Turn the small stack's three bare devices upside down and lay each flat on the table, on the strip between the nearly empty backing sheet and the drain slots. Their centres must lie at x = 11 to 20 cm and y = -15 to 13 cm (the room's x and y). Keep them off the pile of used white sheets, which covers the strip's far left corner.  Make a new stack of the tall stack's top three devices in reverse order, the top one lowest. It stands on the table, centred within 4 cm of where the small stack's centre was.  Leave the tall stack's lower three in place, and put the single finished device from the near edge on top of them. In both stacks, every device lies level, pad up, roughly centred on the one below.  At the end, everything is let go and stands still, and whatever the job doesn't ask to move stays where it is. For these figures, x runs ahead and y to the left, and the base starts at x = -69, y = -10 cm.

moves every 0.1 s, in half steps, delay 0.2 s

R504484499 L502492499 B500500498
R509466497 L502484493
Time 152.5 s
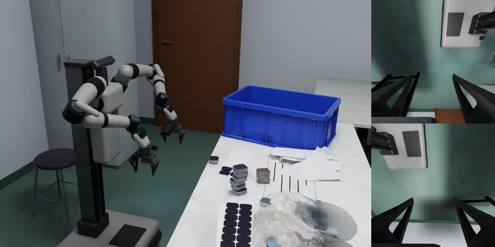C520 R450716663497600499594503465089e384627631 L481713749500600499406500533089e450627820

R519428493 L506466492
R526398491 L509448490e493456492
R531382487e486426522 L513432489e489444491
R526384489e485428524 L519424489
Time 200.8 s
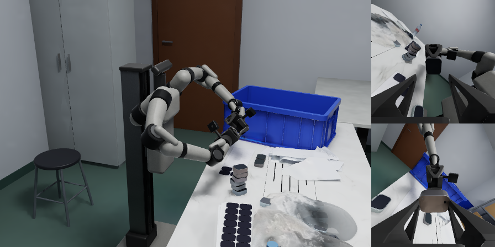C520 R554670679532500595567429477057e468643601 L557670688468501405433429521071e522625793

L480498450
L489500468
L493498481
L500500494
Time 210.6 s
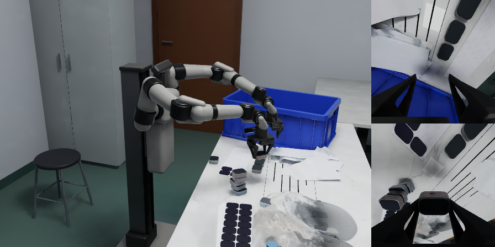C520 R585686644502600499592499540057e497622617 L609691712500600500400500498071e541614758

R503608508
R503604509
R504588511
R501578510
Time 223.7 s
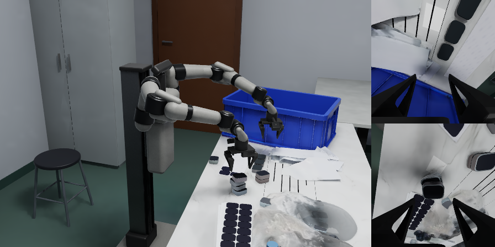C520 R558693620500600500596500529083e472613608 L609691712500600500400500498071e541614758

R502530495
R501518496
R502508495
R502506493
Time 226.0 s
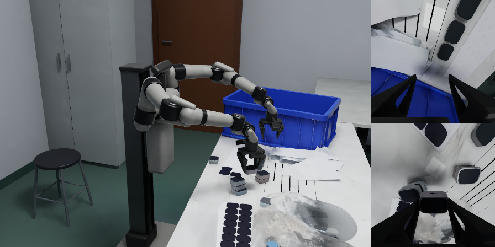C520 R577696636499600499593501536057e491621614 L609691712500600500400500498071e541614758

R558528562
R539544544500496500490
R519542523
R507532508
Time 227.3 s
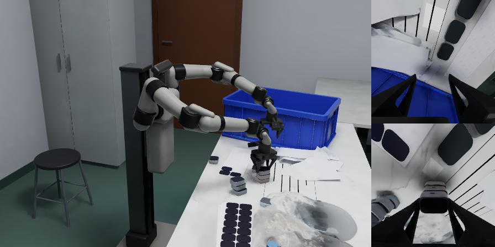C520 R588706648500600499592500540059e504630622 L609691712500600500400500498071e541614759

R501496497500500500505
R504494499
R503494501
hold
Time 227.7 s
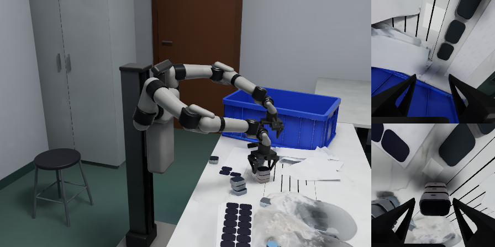C520 R588707648499600500592501540082e504630621 L609691712500600500400500498071e541614759

R502484499
R502470499
R494450508499496498500
R489434512499494498500
R459454540500478500500
R433482564500466500500
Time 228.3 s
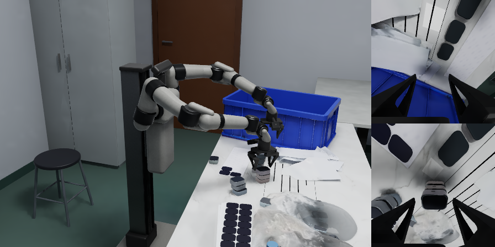C520 R587699649500600499591501542082e502627621 L609691712500600500400500498071e541614759

R411506584501456502500
R408510587503454501500
R411506584500454500500
R413504585499454498500
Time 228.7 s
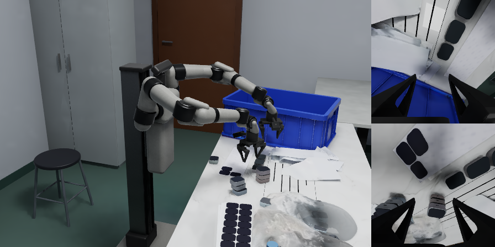C520 R571698665499600500575501566082e498622618 L609691712500600500400500498071e541614759

R410508588499454498500
R410508589499454498500
R412508588499454498500
R413508590502452499500
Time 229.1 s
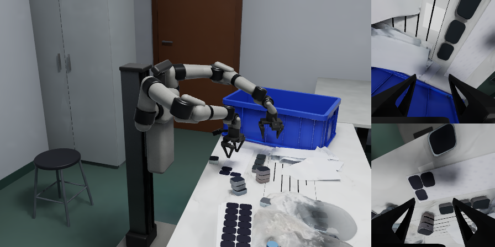C520 R552700683499600499551501586082e496619619 L609691712500600500400500498071e541614759

R431506575502462499500
R453504553500474500500
R479500524499488498500
R491498510
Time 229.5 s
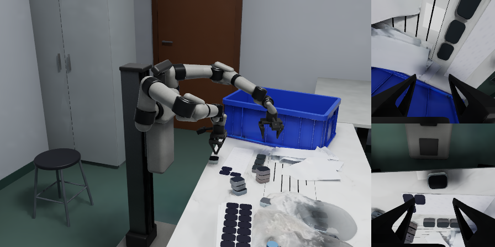C520 R539701696500600500527500596082e498619621 L609691712500600500400500498071e541614759

R497500503
hold
hold
hold
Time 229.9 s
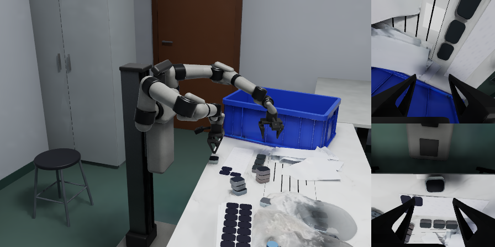C520 R538701697500600500525500597082e499619622 L609691712500600500400500498071e541614759

R495510504
R495520504500496500500
R490542508501494502500
R489560512503494501500
R492566507
R498556505
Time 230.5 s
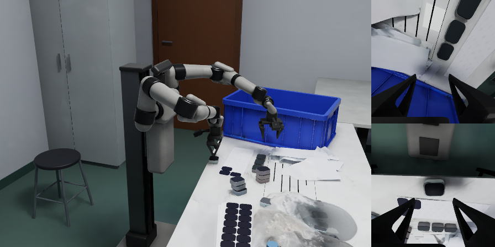C520 R536709698501600500522500598082e500622622 L609691712500600500400500498071e541614759

R501536502
R499522503
R503510501
R502506499
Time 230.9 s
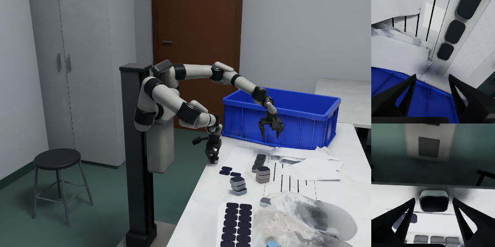C520 R535716699500600500521500598082e503627623 L609691712500600500400500498071e541614759

hold
hold
hold
hold
hold
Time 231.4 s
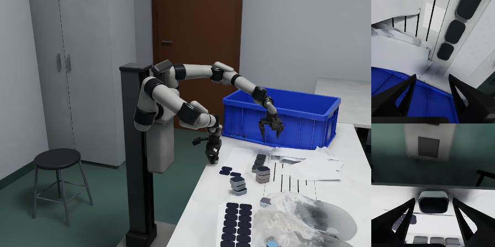C520 R535717699500600500522500598082e503627623 L609691712500600500400500498071e541614759

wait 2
R502500499498500501460
R500500500500500500460
R500500500500500500460
R499500498500500500460
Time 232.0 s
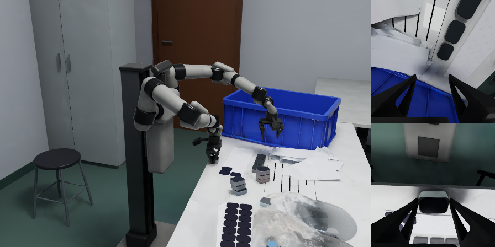C520 R536717699500600500522500598057e503627623 L609691712500600500400500498071e541614759

R498500501500500500460
R498500501500500500460
R499490498
R499482498
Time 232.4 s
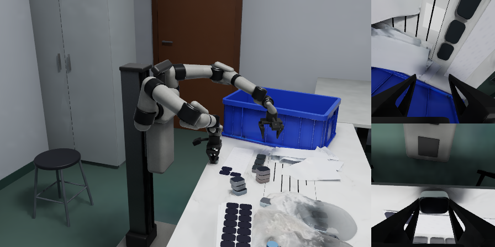C520 R536717699500600500522500598058e503627623 L609691712500600500400500498071e541614759

R500464494500502500490
R505450483498504501490
R520446447499516498490
R524454416499526498490
R531460388500536500490
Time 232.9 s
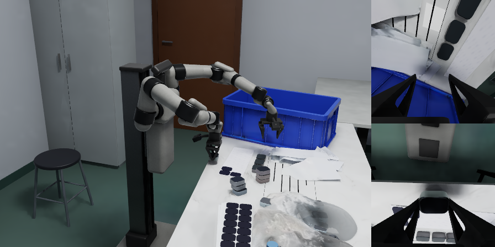C520 R536710696500600500526500597058e498623620 L609691712500600500400500498071e541614759

R533458387500536500490
R535458386499538498490
R536460384499538498490
R535460380499538498490
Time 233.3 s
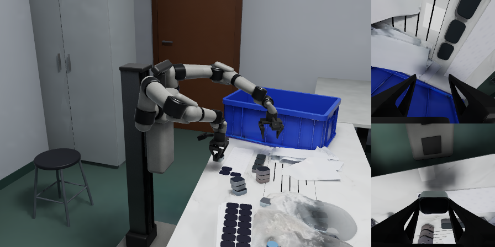C520 R541703674499600500549501587058e486616613 L609691712500600500400500498071e541614759

R533458383499538498490
R532464385499536498490
R532468390499534498490
R526480398500532500490
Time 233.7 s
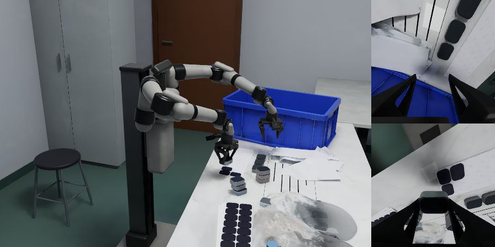C520 R548696651499600500570500572058e476612610 L609691712500600500400500498071e541614759

R524488405500532500490
R521500414500528500490
R519502421500526500490
R513514447502518499490
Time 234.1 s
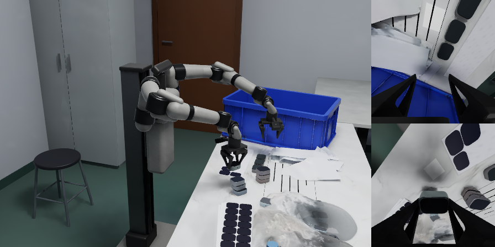C520 R553694631500600499584501555058e472612609 L609691712500600500400500498071e541614759

R508524470502510499490
R503530490
R505526496
R505514502
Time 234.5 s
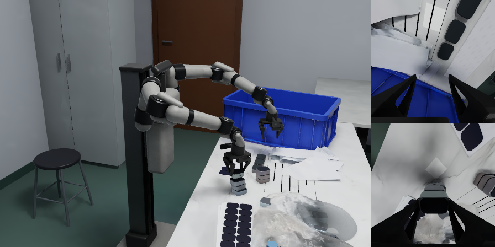C520 R555699623499600500588501547058e473614608 L609691712500600500400500498071e541614759

R505508502
R503502501
hold
hold
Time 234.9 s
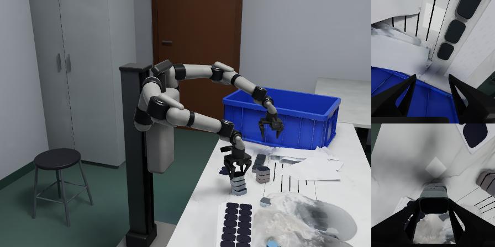C520 R555700623500600500588500547058e473616607 L609691712500600500400500498071e541614759

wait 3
R501502502500500500526
R501502502500500500526
R501502502500500500524
R502498499500500500506
R502496499
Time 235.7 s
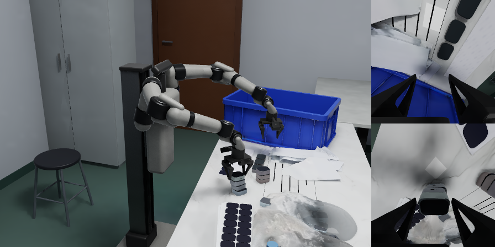C520 R555701624499600500588500547082e473616607 L609691712500600500400500498071e541614759

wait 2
R500490500
R500482500
R500462500
R502444499
R504426499
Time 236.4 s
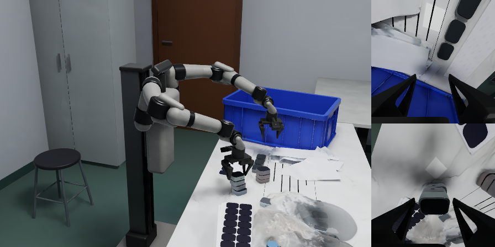C520 R555699624499600500588501547082e473614608 L609691712500600500400500498071e541614759

R499420498
R497436499
R497454499
R494478502
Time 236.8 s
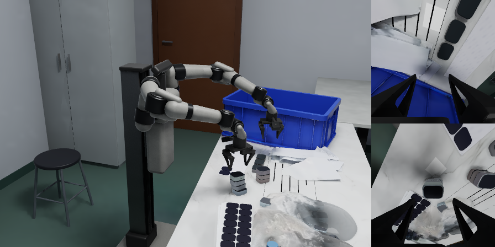C520 R556685623500600500588500547082e471611609 L609691712500600500400500498071e541614759

R496490501
R498494501
R498494501
R498496501
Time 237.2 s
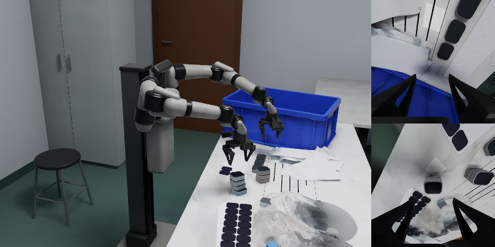C520 R556683623499600500588501547082e470609609 L609691712500600500400500498071e541614759

R498496501
R498496501
hold
hold
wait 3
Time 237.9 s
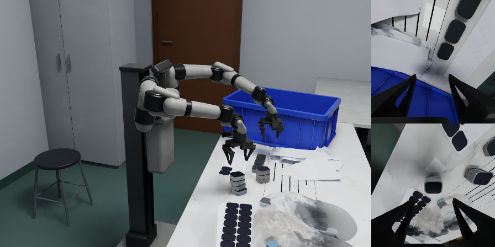C520 R556683624499600500588500547082e470609609 L609691712500600500400500498071e541614759

hold
hold
hold
hold
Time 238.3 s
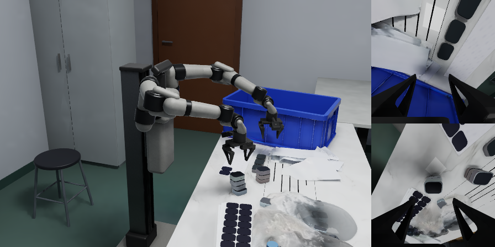C520 R556683624499600500588500547082e470609609 L609691712500600500400500498071e541614759

hold
hold
hold
hold
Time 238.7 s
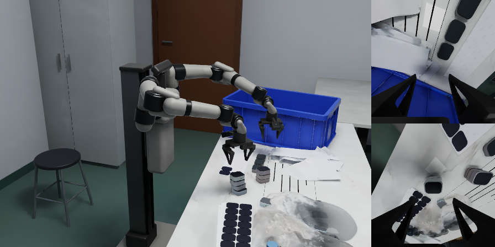C520 R556683624499600500588500547082e470609609 L609691712500600500400500498071e541614759

hold
hold
hold
hold
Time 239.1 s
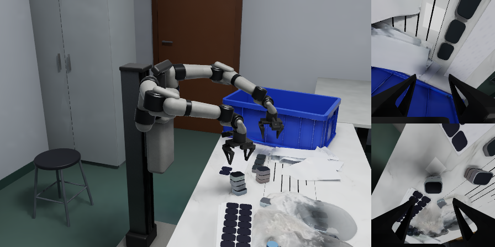C520 R556683624499600500588500547082e470609609 L609691712500600500400500498071e541614759

done
